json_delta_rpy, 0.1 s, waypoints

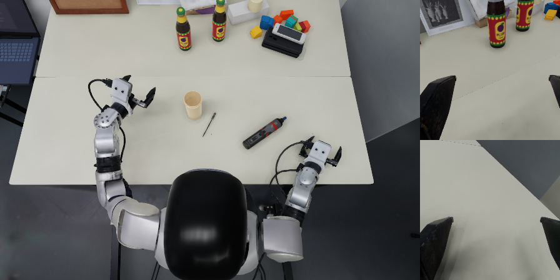R 279 -368 37, 81 -53 -24, -46 -84 31, 82. L 406 238 136, 90 -37 -23, -40 -92 -8, 82. Camera 38 8 808, 29 1 -96, 6 -100 1

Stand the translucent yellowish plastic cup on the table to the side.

{"left": {"position": {"x": -69.6, "y": -97.7, "z": -31.1}, "rotation": {"roll": 0.0, "pitch": 8.7, "yaw": -8.9}}}
